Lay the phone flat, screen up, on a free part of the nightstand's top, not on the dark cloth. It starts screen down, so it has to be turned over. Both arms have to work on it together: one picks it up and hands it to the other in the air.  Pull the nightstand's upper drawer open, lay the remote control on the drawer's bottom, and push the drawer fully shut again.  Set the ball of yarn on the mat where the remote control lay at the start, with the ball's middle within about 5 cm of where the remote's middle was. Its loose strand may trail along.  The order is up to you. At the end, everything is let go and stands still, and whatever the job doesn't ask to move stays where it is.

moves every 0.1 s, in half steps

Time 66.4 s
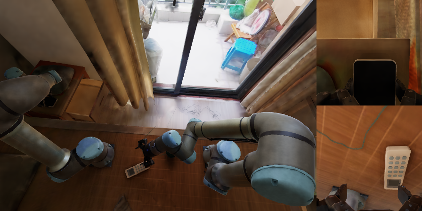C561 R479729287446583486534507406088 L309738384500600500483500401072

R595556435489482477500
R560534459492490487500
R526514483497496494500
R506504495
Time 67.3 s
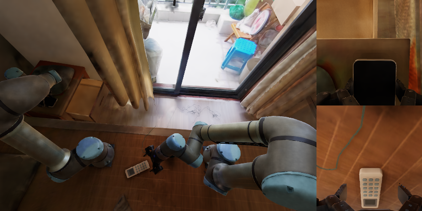C561 R489735279454587480540500409087 L309738384500600500483500401072

R494512499500500500474 L500514500
R490520497500500500477 L500520500
R489522495500500500494 L500522500
R487524495 L500520500
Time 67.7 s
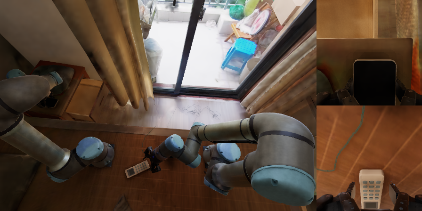C561 R487738279454587480541500409062 L309742384500600500483500401072

R489522495 L500518500
R487524495 L500514500
R489524495 L500512500
R489522495 L500508500
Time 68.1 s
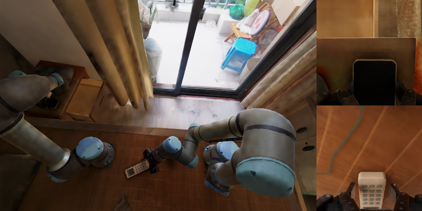C561 R485742278454587480541500409062 L309744384500600500483500401072

R492518497 L500506500
R492514497
R494510499 L500504502
R496506498 L500502502500500500517
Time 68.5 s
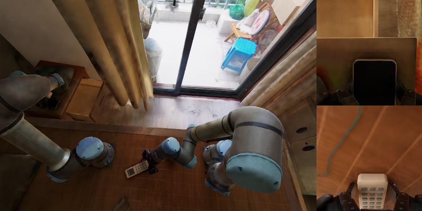C561 R484745278454587480541500409062 L310745384500600500483500401072

R498504498 L500502500500500500517
R500504498500502500460 L498500500500500500517
R500502500500502500460 L498500500500500500510
R500502500500500500460
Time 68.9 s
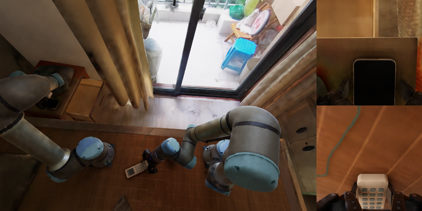C561 R483745278454586480540500408051 L309745384500600500483500402088

R502502500500500500460
R502502500500500500460
R502502500500500498460
R502492500 L500490500
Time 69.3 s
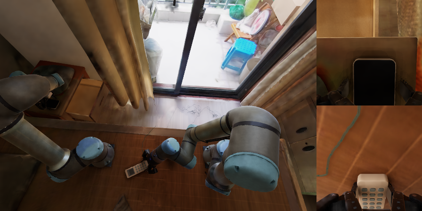C561 R483745277454587480540500408051 L309745384500600500483500401088

R502484500 L500480500
R500466500 L500462500
R498454500 L500450500
R483444524500504504490 L526440499500498498482
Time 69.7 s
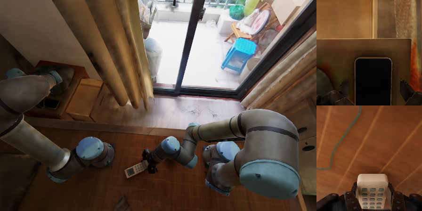C561 R483739278455587480540500408051 L310739384501600500483500401088

R469444548502506504490 L554436496497496494482
R456438573504510504490 L584426495497496492484
R457432579504510502490 L596420491497496490500
R459428585504512502490 L602416491497496492500
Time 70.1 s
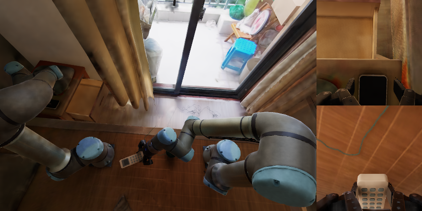C561 R476728290452587485535502406051 L324725383505600498485498401070

R463428585502512500490 L603418488497494492500
R467426582502512498490 L603420488497494492500
R471426582502510496490 L605422488497494492500
R473426580502510496490 L605422488497496492500
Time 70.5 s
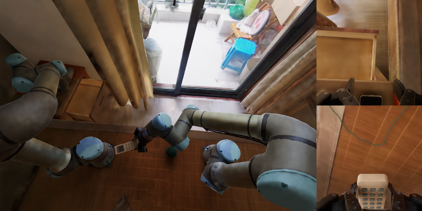C561 R471715305453588489528503404051 L343711381510599496489497401070

R474428577500510496490 L605422486497496492500
R476428573500512496490 L605424484497496494500
R476428571498510496490 L607424484497496494500
R476426571498510496490 L607424486498496496500
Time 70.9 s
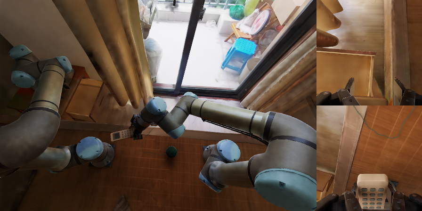C561 R466702319455589491522501402051 L362697378514599494491495401070

R476428571498510496490 L607424484497496494500
R475428567500512496490 L605424484
R473430567500512498490 L605424482500498496500
R473428567498510500490 L605424482
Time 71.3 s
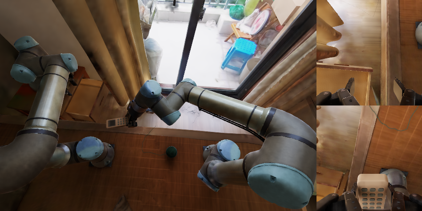C561 R461689331456590493515500401051 L381683375517598493493494400070

R474430569498510500490 L604424480500498496500
R471428568498510500490 L604422480
R471430568498510502490 L604422478502496498500
R471430568498510502490 L604422476
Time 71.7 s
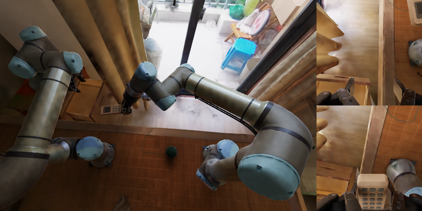C561 R456676343455589495509499400051 L400669371518598493494494400070

R471430568500510504490 L602422474
R471428568500510504490 L600420475502500500500
R474430569501510506490 L600420475504498502500
R475436563501510506490 L592428478506496503500
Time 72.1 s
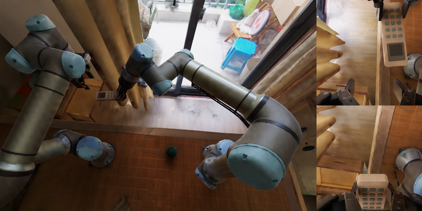C561 R451663356452588498503499400051 L419655366518598495495496400070

R476442557501510506490 L582436481507496505500
R483456542500508504490 L563452487507496505500
R486464534 L549462492505496506500
R494482517 L526482497
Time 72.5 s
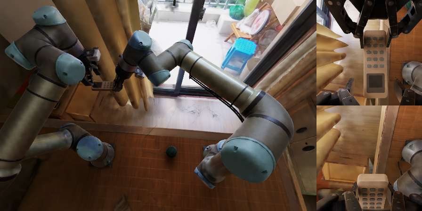C561 R448655363450587501499500400051 L430646364515599499498500400070

R497492508 L512492499
hold
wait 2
R500484500
R500468500
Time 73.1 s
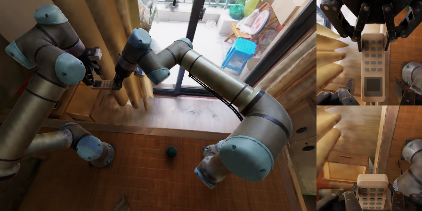C561 R448653364450587500499500400051 L431646364514599499498500400070

R500454502
R500456500
R500466500
R498476500
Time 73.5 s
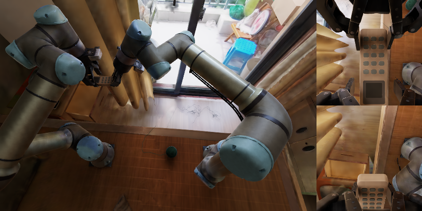C561 R448646364450587500499500400051 L431646364514599499498500400070

R498486500
R498488500
R500496500
hold
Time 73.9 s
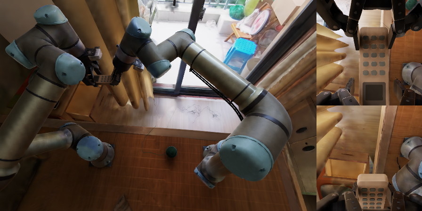C561 R448645364450587501499500400051 L431646364514599499498500400070

hold
hold
L500500500500500500460
L500500500500500500460
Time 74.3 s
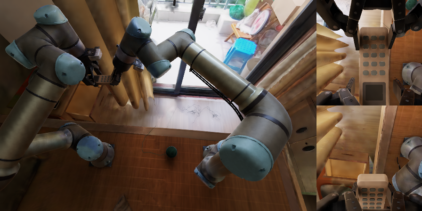C561 R448645364450587501499500400051 L431646364514599499498500400060

L500500500500500500460
L500502500500500500460
L500502500500500500460
L500500500500500500460
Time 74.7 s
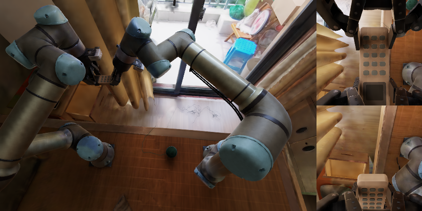C561 R448645364450587500499500400051 L431646364514599500498500400051

hold
hold
R500498500500500500538
R500496500500500500538
R500496500500500500538
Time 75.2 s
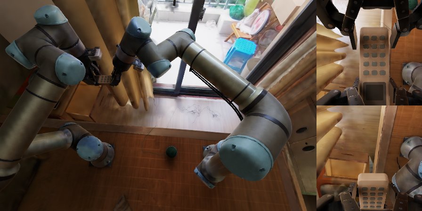C561 R448644364450587500499500400067 L431646364514599500498500400051

R502500500500500500528
R502502500500500500515
hold
hold
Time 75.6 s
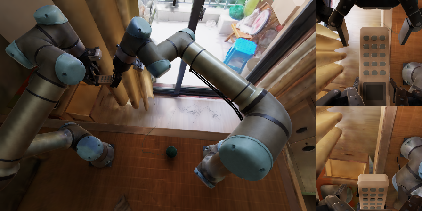C561 R448645364450587500498500400088 L431646364514599500498500400051

hold
L484490500
L466480500
L444466500
L438462501
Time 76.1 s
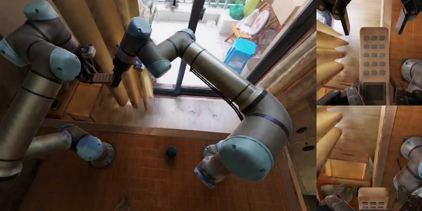C561 R448644364450587501499500400088 L424642364514599500498500400051

L456474501
L482490500
hold
hold
R505516491498502496500
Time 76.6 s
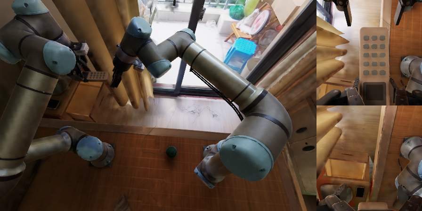C561 R448645364450587500499500400088 L420639364514599500498500400051

R520566464488510485500
R546632424477518470500
R578692385467526453500
R614726354465530440500
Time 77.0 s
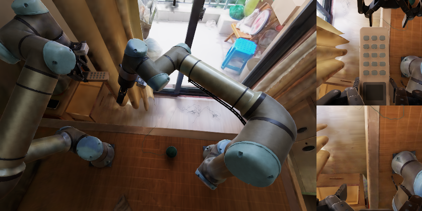C561 R458670349469595491485486402088 L420639364514599500498500400051

R652740330468534429500
R608650387480522452500
R626640385486522449500
R657642374489522441500
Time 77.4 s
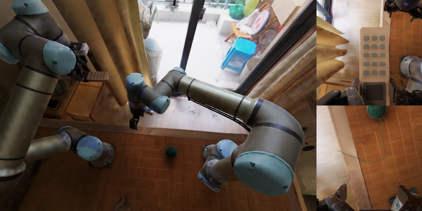C561 R482702325502598480464482409088 L420639364514599500498500400051

R640626388492518449500
R636594404497514454500
R641582412499512456500
R669592396500512448500
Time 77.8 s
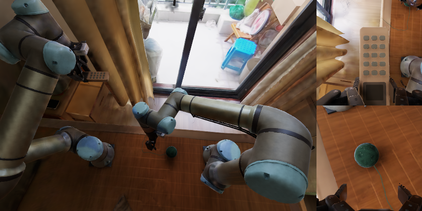C561 R510722305531592476451494413088 L420639364514599500498500400051

R606552440502506468500
R547522475502502486500
R511504495
hold
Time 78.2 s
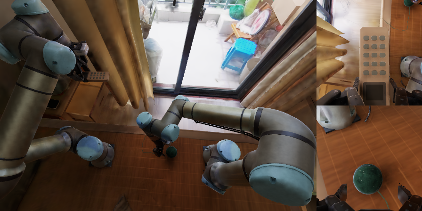C561 R520727299540588476449500414088 L420639364514599500498500400051

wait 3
L501506508500498500490
L503526526498490498490
L506556552496480496490
L504586574493470495490
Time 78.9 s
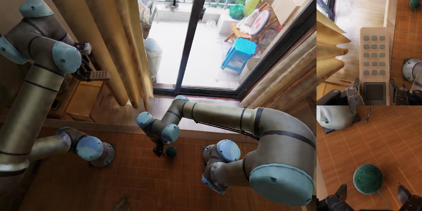C561 R520727299540588476449500414088 L421646370516599499506498400051

L498614589493462493490
L484636594491454491490
L472656590491448489490
L459668579488446487490
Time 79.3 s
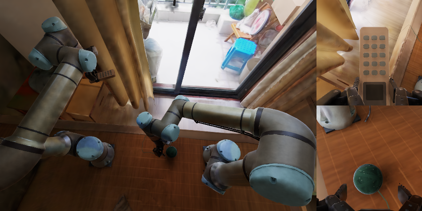C561 R520727299540588476449500414088 L418671387522598499535492407051

L448674560488446487490
L440670541488448487490
L440658523491450489490
L442640506491456489490
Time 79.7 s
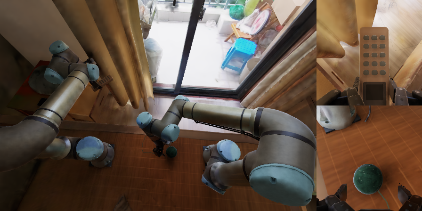C561 R520727299540588476449500414088 L407701394529596501562482423051

L451616495493464491490
L463588490495472492490
L479552492497482494490
L492522497498492498490
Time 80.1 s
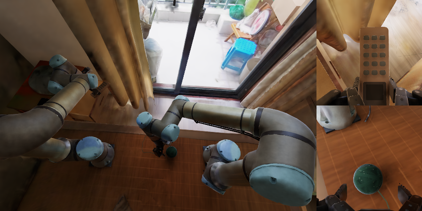C561 R520727299540588476449500414088 L401716392533594503573477435051

L498504500
hold
hold
hold
L489510505500496502490
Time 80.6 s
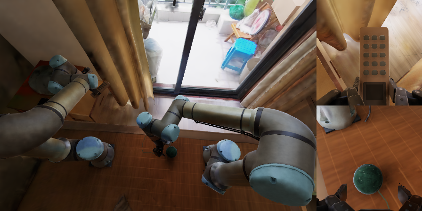C561 R520727299540588476449500414088 L401717392533594503573477436051

L456540517501484506490
L409580528500470514490
L367612531500456522490
L343628520499450526490
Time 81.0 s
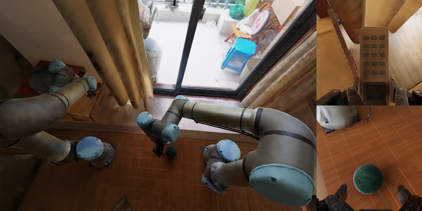C561 R520727299540588476449500414088 L383731397522597509586485451051

L335632502501446526490
L345622485501448524490
L375598476500456520490
L419562479499472512490
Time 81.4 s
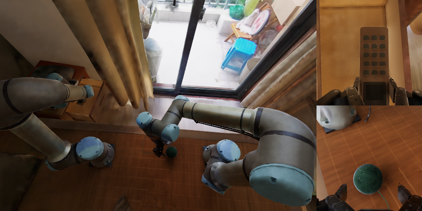C561 R520727299540588476449500414088 L358751395504599514598499480051

L464528488499488506490
L492506497
L500500500
hold
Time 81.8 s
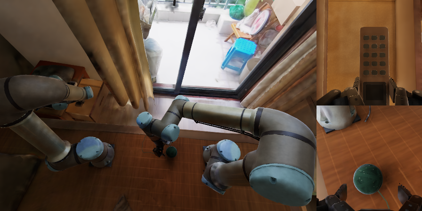C561 R520727299540588476449500414088 L355754395502599513599500483051

hold
R504504504 L500506500
R509508507 L500514500
R511510507 L500524500
R509506505 L500528498
R508512499 L500530498
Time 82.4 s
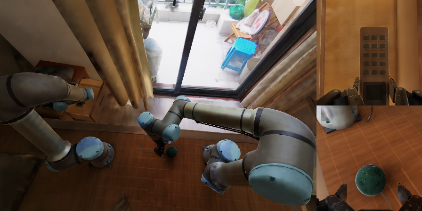C561 R522728300540588476449500414088 L355757395502599513599500483051

R510520497 L500532498
R513528494 L500532498
R513528492 L500532498
R513528492 L500530498
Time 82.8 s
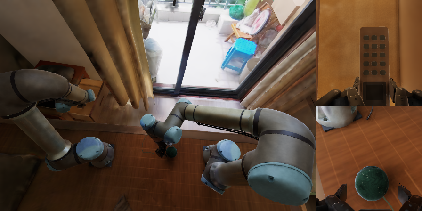C561 R524733299540588476449500414088 L355763395502599513599500483051

R511526493 L500530498
R511526493 L500530498
R511526493 L500532498
R513528492 L500532498
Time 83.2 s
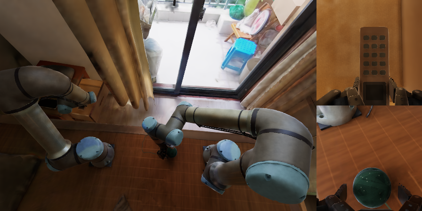C561 R526738298540588476449500414088 L355768395502599513599500483051

R513528492 L500532498
R511524495 L500530498
R509520495 L500530498
R506514497 L500530498
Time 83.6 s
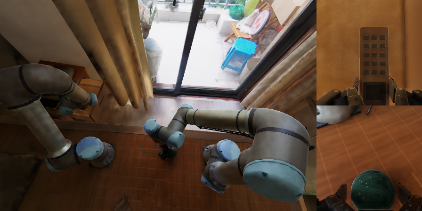C561 R528742296540588476449500414088 L355773395502599513599500483051

R506512497 L500532498
R502506500500500500460 L500530498
R502502500500500500460 L500530498
R500500500500500500460 L500530500
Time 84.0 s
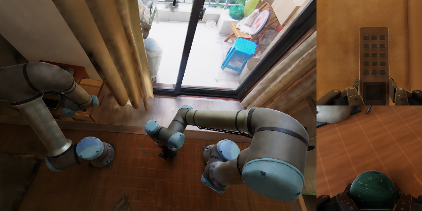C561 R529743296540588476449500414066 L355779394502599513599500483051

R500500500500500500460 L500530500
R500500500500500500460 L500530500
R500500500500500500460 L500530500
R500500500500500500460 L500528500
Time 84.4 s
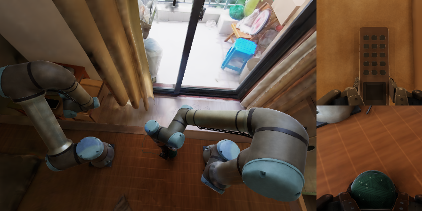C561 R529743296540588476449500414062 L355784394502599513599500483051

L500524500
L500520500
L500516500
L500512500
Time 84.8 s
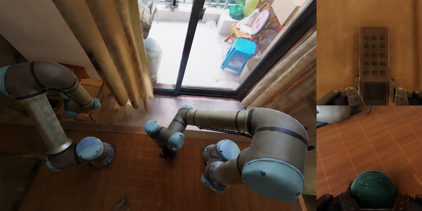C561 R529743296540588476449500414062 L355788394502599513599500483051

L500510500
L500508500
L500506500
L500504500500500500514
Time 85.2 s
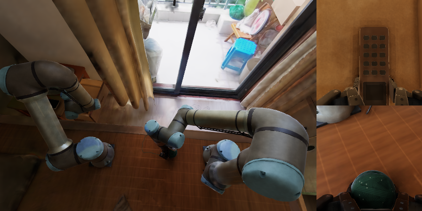C561 R529743296540588476449500414062 L355789394502599513599500483051

L500502500500500500514
L500502500500500500514
L500502500500500500507
R500488500 L500480500
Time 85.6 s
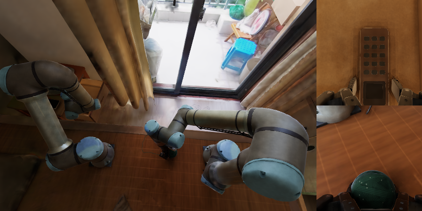C561 R529743296540588476449500414062 L355789394502599513599500483064

R500476500 L500458500
R498456500 L500420500
R498446500 L500402500
R462434486503492510490 L508382499
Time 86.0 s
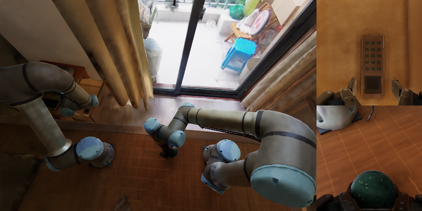C561 R528735296540588476449500414062 L355775394502599513599500483064

R428430472506482517490 L518378498
R407430462507476523490 L534386494501500506500
R413436463506476521490 L545400493501498512500
R439454475504484516490 L543436491500498518500
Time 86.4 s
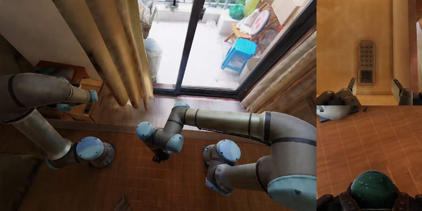C561 R514723290531594485461498408062 L361755394497599514598505483064

R458470483503490510490 L534464494500498518500
R475480491501494506490 L526484495500500518500
R473480489501492506490 L526484495500500518500
R477482491501494506490 L526484495500500518500
